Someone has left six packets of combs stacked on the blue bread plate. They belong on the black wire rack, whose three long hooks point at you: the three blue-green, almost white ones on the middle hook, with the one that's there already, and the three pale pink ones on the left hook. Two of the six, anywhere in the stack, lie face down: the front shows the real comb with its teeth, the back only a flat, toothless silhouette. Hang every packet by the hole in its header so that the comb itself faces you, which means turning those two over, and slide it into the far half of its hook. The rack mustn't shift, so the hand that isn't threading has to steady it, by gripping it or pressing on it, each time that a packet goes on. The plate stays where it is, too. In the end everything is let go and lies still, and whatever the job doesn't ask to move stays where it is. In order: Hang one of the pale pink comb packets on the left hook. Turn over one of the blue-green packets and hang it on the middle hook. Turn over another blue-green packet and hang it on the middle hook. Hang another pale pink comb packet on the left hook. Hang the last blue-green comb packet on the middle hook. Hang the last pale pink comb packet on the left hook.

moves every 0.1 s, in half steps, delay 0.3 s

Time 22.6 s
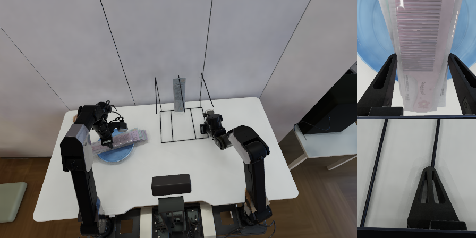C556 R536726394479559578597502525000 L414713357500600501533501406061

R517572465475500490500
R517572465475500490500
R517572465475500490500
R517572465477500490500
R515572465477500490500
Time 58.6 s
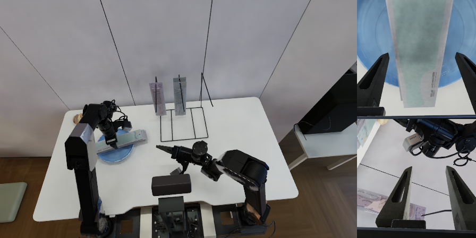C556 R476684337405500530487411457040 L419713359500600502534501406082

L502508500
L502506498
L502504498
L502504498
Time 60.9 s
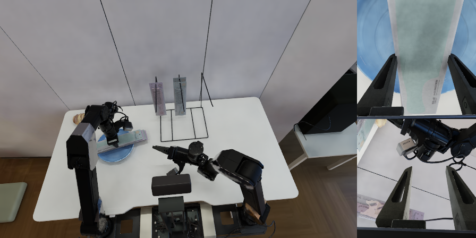C556 R473685337404499529487412455040 L419716359500600501536501407060

L502484500502492498490
L504468498506484499490
L508456499510466497490
L512450497514454497490
L516446495517444493490
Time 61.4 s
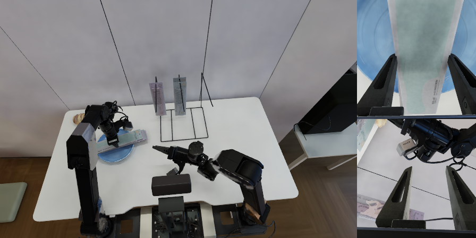C556 R473685337404499529487412455040 L419715359500600501539501408060

L519446494519438492490
L519448492519434490490
L519452488517436489490
L519454488515436487490
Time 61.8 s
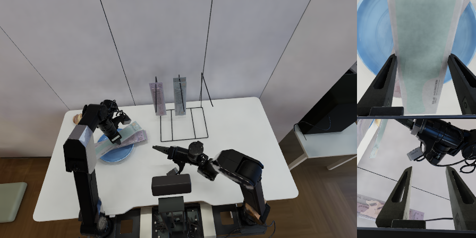C556 R473685337404499529487412455040 L422708359501600508570505428060

L519458488513436485490
L517460487514436481490
L517462485514436481490
L515462485514438479490
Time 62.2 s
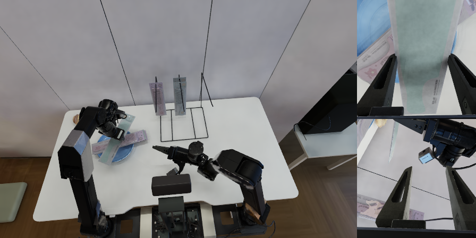C556 R473685337404499529487412455040 L426701357503598518596502471060

L517462483512438479490
L515464483512438477490
L517466483512440475490
L516466481510440473490
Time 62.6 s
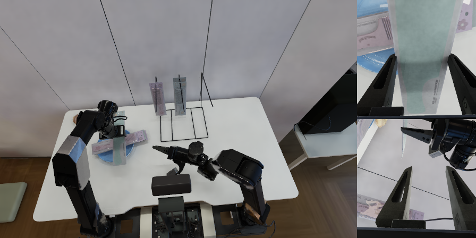C556 R473685337404499529487412455040 L429697356505596526599491512060

L514466481509440471490
L514466481509440469490
L516468481509440469490
L514472481506452472490
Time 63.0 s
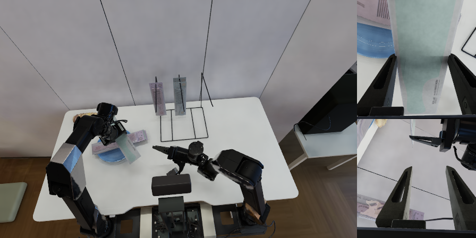C556 R473685337404499529487412455040 L432692353508594534580473554060

L510476483506464478490
L505482488505474484490
L505486490505480488490
L503490494503488492490
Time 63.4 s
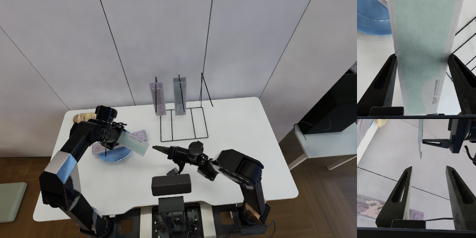C556 R473685337404499529487412455040 L435687350512590542541457581061

L501492494503494494490
L498492496
L498494498
L498494498
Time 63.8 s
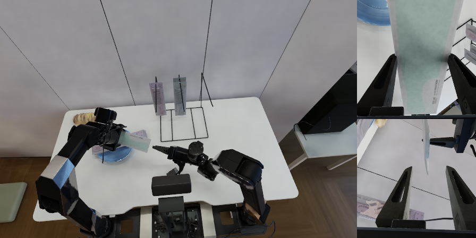C556 R473685337404499529487412455040 L436686349514589544528454584061

L498496500
L498496500
L498496500
hold
hold
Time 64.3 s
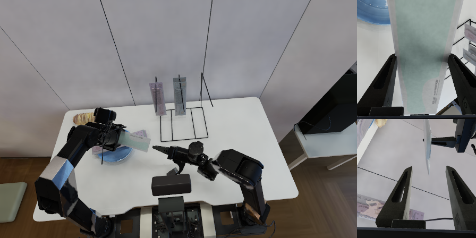C556 R473685337404499529487412455040 L436685349514588545527453584061

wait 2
R473496506500500500494
R449492512500500500494
R441494513500500500491
R445498513500500500494
R459502511500498500487
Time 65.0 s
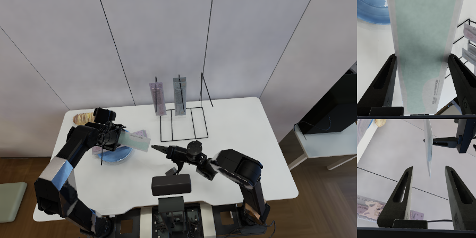C556 R472684337404499530487412455038 L436685348514588545527453584061

R469502507500498500490
R486502505500500500475
R494500501500500500480
R498500500500500500492
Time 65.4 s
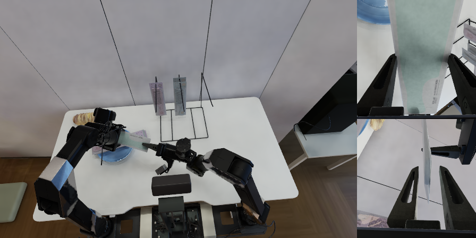C556 R461684340404499529487412455023 L436685348514588545527453584061

R498496498
hold
R498496498
R498496498
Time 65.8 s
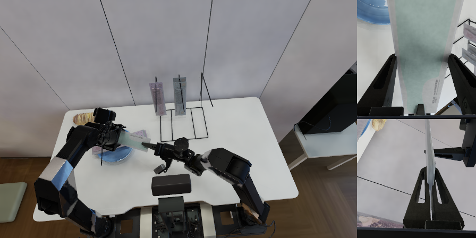C556 R460685341405500530486411456005 L436685348514588545527452584061

hold
L500498498500500500528
L498494496500500500528
L495474488500500500524
R504502502 L492456477500500502505
R504502504473500508496 L494446477
R504502504444500515496 L494448479
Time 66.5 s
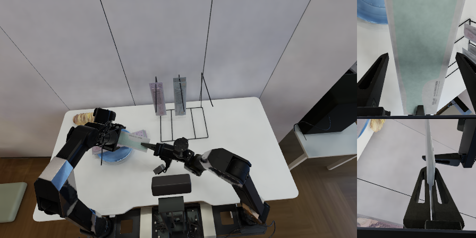C556 R459684340404499529487412455005 L436685348514588544526453584085

R502502502416502525496 L495468490
R502504504397502529496 L496486498
R502504502391500531496
R502502502391500533496
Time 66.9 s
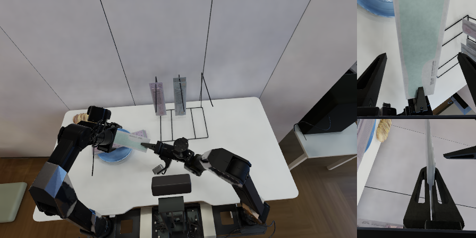C556 R459684340404499528493404473005 L435677344514589544526454585087

R502500502391500533496
R502502502391500533496
R502502504391502533496
R504502504391502533496
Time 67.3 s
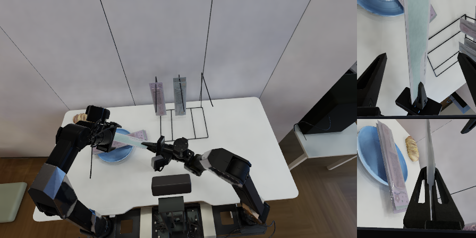C556 R459684340404500529515414549005 L435675343515588545526453584087

R504502504391500533496
R502502502391500533496
R502502504391502533496
R504502504391502533496
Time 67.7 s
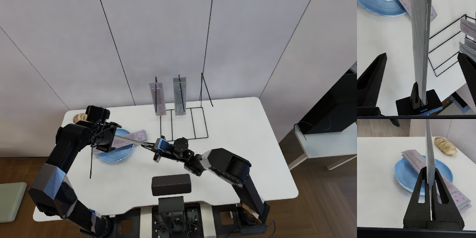C556 R459684340404500529529493596005 L435675343515588545526453584087

R504502504401500530496
R502502502411500527496
R502502504451502514496
R504502504488502503496
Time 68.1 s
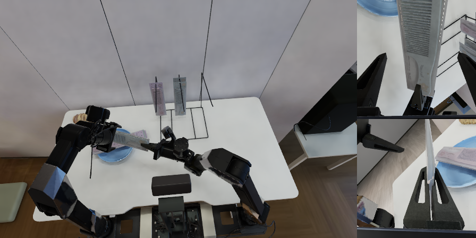C556 R459684340404499529520570569005 L435675343514588545526453584087

R502502504
R502504502
R502504502
R502504502
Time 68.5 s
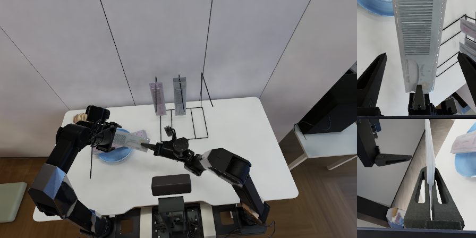C556 R459684340404499529513588545005 L435675343514588545526453584087

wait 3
L503518506502496502495
L505536514503490506495
L507546515500494504500
L509544515
L505532512
L501526508
L502518504
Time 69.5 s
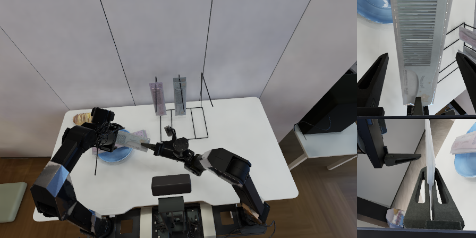C556 R459684340404499529513588545005 L435680346510588547524452584083

L502512502
L502508502498500500476
L502508502498500500476
L500506502498500500486
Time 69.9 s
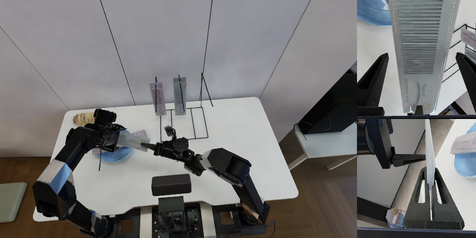C556 R459684340404499529513588545005 L435683347510587547524452584083

L500506502
L502506502
L502504500
L500502500500500500460
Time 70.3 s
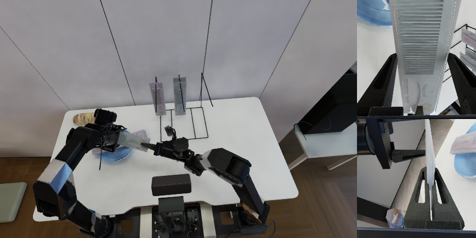C556 R459684340404499529513588545005 L435684347510588547524452584061

L500502500500500502460
L500500500500500502460
L500500500500500500460
L500500500500500500460
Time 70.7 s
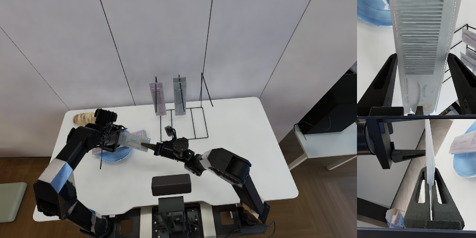C556 R460684340404500529514588545005 L435684348510588547524452584061

hold
R504500500500500500525
R506500499500500500525
R531500491500500500518
R556500485
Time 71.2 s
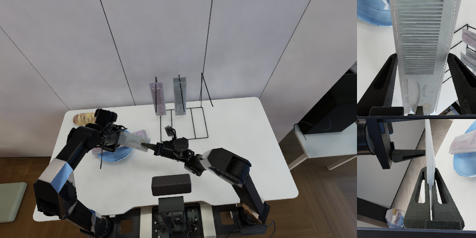C556 R460684340404500529514588545008 L435684348510588547524452585061

R563498487506502497500 L504496500506508503490
R557498491514502495500 L506494501512514503490
R575502494525506488500 L510492499521524508490
R599506496532510481500 L512486495529530513490
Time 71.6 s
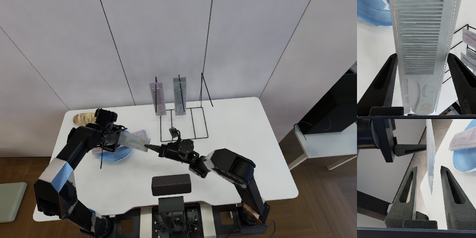C556 R466684338404500529514588546028 L435685348510588547525452584060

R621512516533524469472 L519484494536536519490
R630520533534536459472 L521482494540538524490
R624534555524544450485 L525484492540538528490
R615540568517546445500 L527486494539536531490
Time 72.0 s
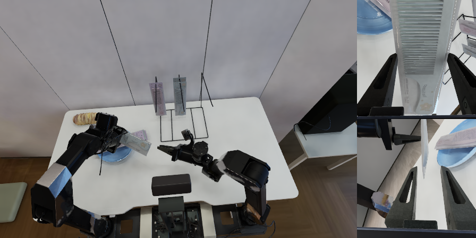C556 R481685337406504534525575561022 L437684349512581557544444571060

R603546581511542445500 L531486495539532533490
R597544587505538446500 L533488493539530533490
R592548594498532450500 L535488489539528537490
R590550596496528453500 L535488487539526539490
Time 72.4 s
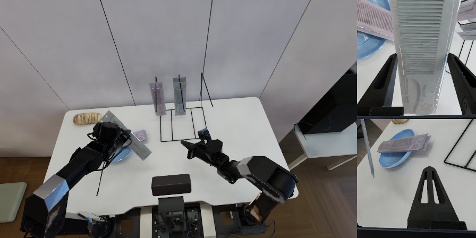C556 R504693348426527561566548559000 L441683350512567574571443540060

R592556600490526457500 L542486483539522539490
R592560596485524459500 L542486482539518539490
R588560600483522464500 L550482478539516541490
R580564601479522468500 L554480477541512542490
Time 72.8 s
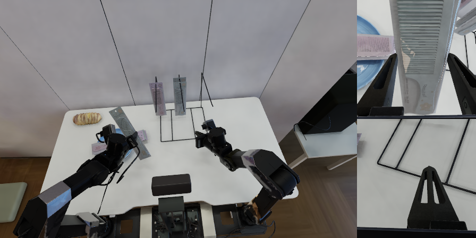C556 R522702366453548574588520543000 L447680350509548587591460512060

R542562590482516478500 L584476477541504538490
R507554577487510491500 L608482479537496535490
R492548547492504495500 L640502488526494522490
R496544526494504497500 L653522497517492510490
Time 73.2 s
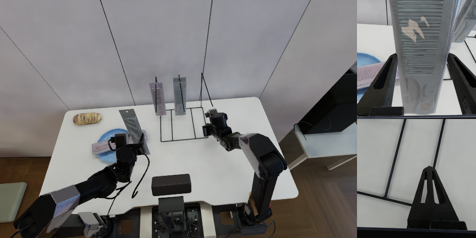C556 R537713385477565573596502528000 L455674346504521598599487499060

R501536508 L660540502510492505490
R502528502 L658556502506492504490
R502526500 L637554520503496506490
R504530498 L613548538
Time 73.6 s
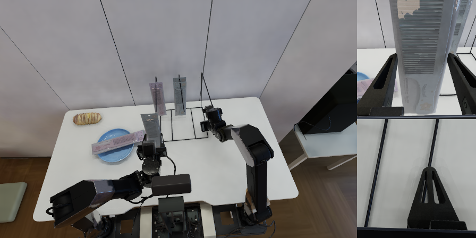C556 R537722393481569570597500526000 L477670344494502600600498506060

R507538491 L574540549
R510544481 L548532550
R513558469 L522526544
R517578461490500497500 L509520535
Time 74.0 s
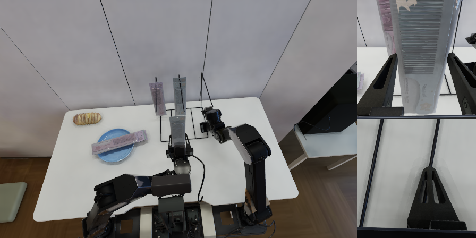C556 R536726394481568571597500525000 L501677347492499600600499508060

R515576461484500495500 L502514522
R515572463479500492500 L499506516
R515572463477500490500 L499502510
R515572463477500490500 L497500510
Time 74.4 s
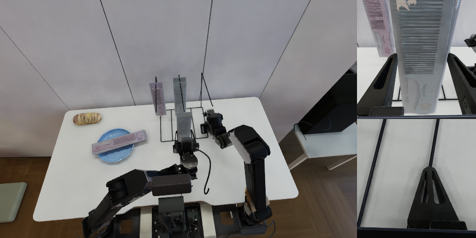C556 R536726394479560577597502525000 L505680354491500600600500509060

R515572463477500490500 L497498506
R515572463475500490500 L497498506
R515572463475500490500 L498496504
R515572463477500490500 L498496504
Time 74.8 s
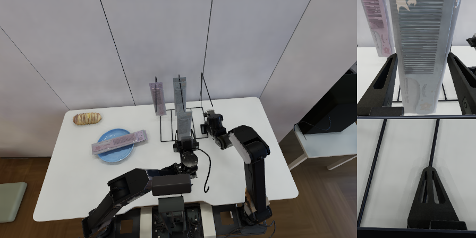C556 R536726394479559578597502525000 L505682356491500600600500509060

R515572463477500490500 L498496504
R515572463475500490500 L498496504
R515572463475500490500
R515572463475500490500
R515572463475500490500
R515572463475500490500
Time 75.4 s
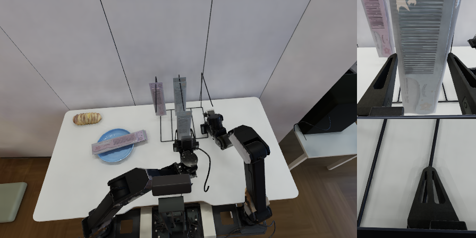C556 R536726394479559578597502525000 L505681356491500600600500509060

R515572463475500490500 L500504500
R515572463475500490500 L500510500
R517572463475500490500 L500510502
R515572463475500490500 L500510504
R515572463475500490500 L500508504
R515572463475500490500 L500506504
R517572463475500490500 L500504502
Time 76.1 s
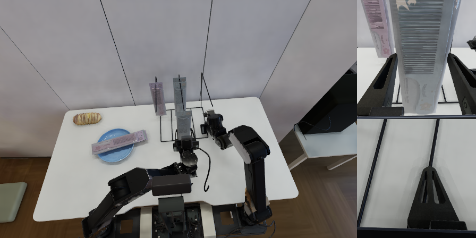C556 R536726394479559578597502525000 L505681356491499600600499509060

R515572463475500490500 L500504500
R515572463475500490500 L500504500
R515572463475500490500 L500504500
R515572463475500490500 L500504500
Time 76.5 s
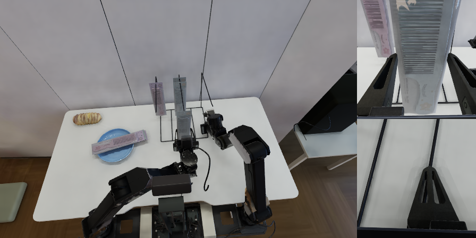C556 R536726394479559578597502525000 L505682357491499600600500509060

R515572463475500490500
R515572463477500490500
R515572463477500490500
R515572463475500490500 L498504502
R515572463475500490500 L498506504
R515572463475500490500 L499508510
R515572463475500490500 L499510514
R515572463475500490500 L499510516
R515572463475500490500 L497510516
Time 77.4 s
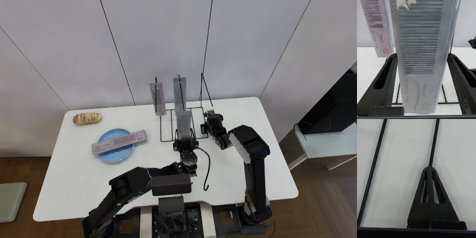C556 R536726394479559578597502525000 L505683357491499600600499509060

R515572463475500490500 L499506516
R515572463475500490500 L499504514
R515572463475500490500 L499504510
R515572463475500490500 L497504508
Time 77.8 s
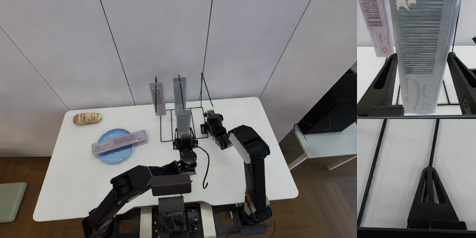C556 R536726394479559578597502525000 L505685360491500600600500509060

R517572463475500490500 L498504504
R515572463475500490500 L500504502
R515572463475500490500
R515572463475500490500
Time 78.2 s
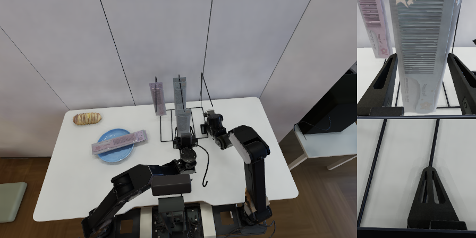C556 R536726394479559578597502525000 L505685361491499600600500509060

R515572463477500490500
R515572463477500490500
R515572463475500490500 L499504508
R515572463475500490500 L499508516
R515572463475500490500 L498510522
R515572463475500490500 L498510524
R515572463475500490500 L498508522
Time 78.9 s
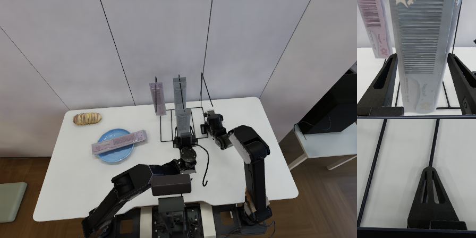C556 R536726394479559578597502525000 L505685362491499600600500509060

R515572463475500490500 L498504522
R515572463475500490500 L497500530
R515572463475500490500 L495500538
R515572463475500490500 L491500555
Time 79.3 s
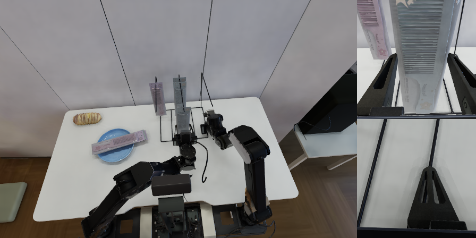C556 R536726394479559578597502525000 L504687366491500600600500509060

R515572463475500490500 L490500567
R515572463475500490500 L488500575
R515572463477500490500 L488502575
R515572463475500490500 L490502573
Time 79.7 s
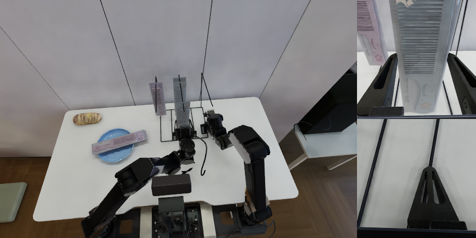C556 R536726394479559578597502525000 L504687374492500600600500508060

R515572463475500490500 L492502574
R515572463475500490500 L493502564
R515572463475500490500 L491502553
R515572463475500490500 L495504536
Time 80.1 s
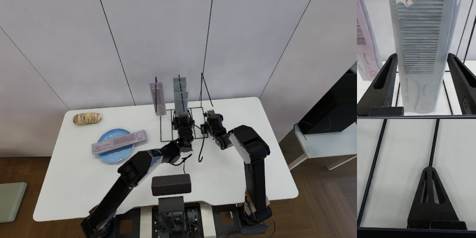C556 R536726394479559578597502525000 L502687388492500600600500508060

R515572463475500490500 L498502526
R515572463475500490500 L501500512
R515572463477500490500 L500498504
R515572463475500490500
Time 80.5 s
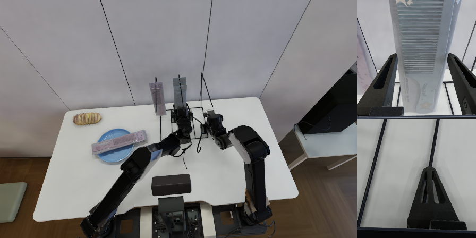C556 R536726394479559578597502525000 L501687397491500600600500509060

R515572463475500490500
R517572463475500490500
R515572463475500490500
R515572463475500490500
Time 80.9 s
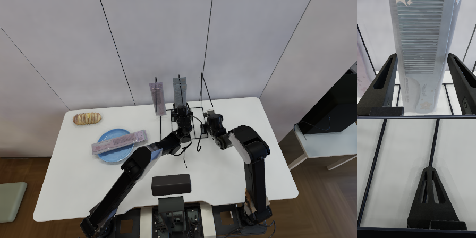C556 R536726394479559578597502525000 L501687399491499600600500509060

R515572463475500490500
R515572463477500490500 L500498498500498500523
R515572463477500490500 L500500498498498500523
R515572463475500490500 L508500481498500500519
R515572463475500490500 L513498463
R515572463475500490500 L514496427
R515572463475500490500 L519492397500504498500
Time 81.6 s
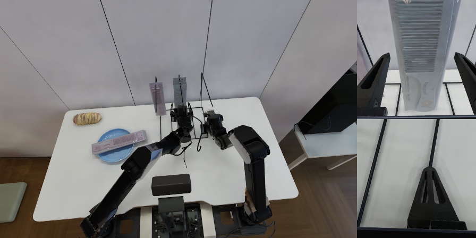C556 R536726394479559578597502525000 L501688398490500600600501510081

R515572463475500490500 L499486375498510502500
R515572463475500490500 L475478367498512504500
R515572463475500490500 L430474384494514505500
R515572463475500490500 L402472401489518507500
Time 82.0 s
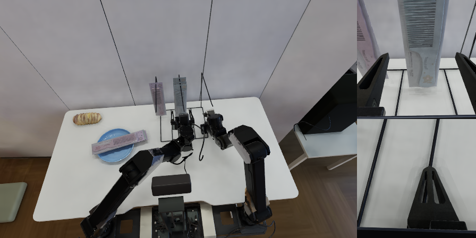C556 R536726394479559578597502525000 L502690386491502600600503509082

R515572463475500490500 L377480435483518517500
R515572463475500490500 L365486460478518526500
R515572463475500490500 L371496487473514536500
R515572463475500490500 L384504498470512540500
